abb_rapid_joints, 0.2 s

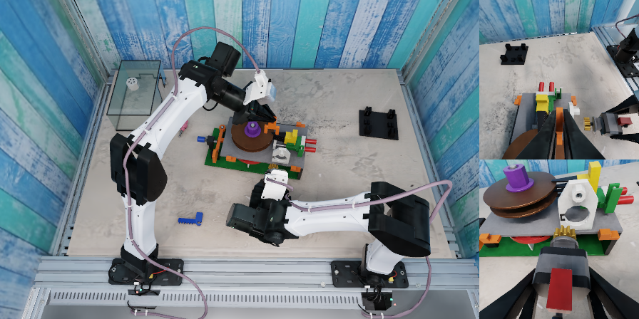R joints 76 96 53 -30 63 76, 219 -36 114, 89 -8 -44, -13 -99 -9, 44. L joints -29 114 114 -61 53 56, 339 -32 266, -13 -85 -52, -99 15 0, 6. Camera -177 29 949, 49 2 -87, 2 -100 -2
T_ROB_R: MoveAbsJ [76.1,95.8,53.2,-29.6,62.8,75.8], vmax, fine, tool0;
T_ROB_R: g_MoveTo 43.9;
T_ROB_L: MoveAbsJ [-28.8,114.3,114.4,-61.1,53.2,56.4], vmax, fine, tool0;
T_ROB_L: g_MoveTo 6.0;

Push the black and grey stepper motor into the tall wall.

T_ROB_R: MoveAbsJ [74.8,95.5,51.3,-28.3,66.5,72.0], vmax, fine, tool0;
T_ROB_R: g_MoveTo 0.0;
T_ROB_L: g_MoveTo 0.0;
